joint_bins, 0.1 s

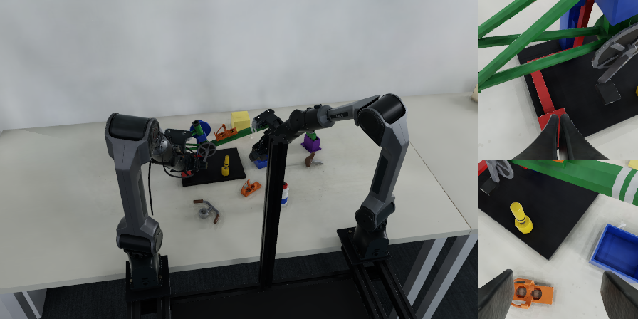R joints 33 93 -49 27 16 -28, 319 -62 127, 44 41 -80, 61 -79 -6, 68. L joints -22 93 -32 1 -9 -1, 339 171 87, 63 -22 -74, -34 -94 -1, 0. Camera -688 184 1000, 74 -13 -66, -16 -99 2

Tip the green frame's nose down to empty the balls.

126 128 116 118 143 130 148 128 128 128 128 128 128 0
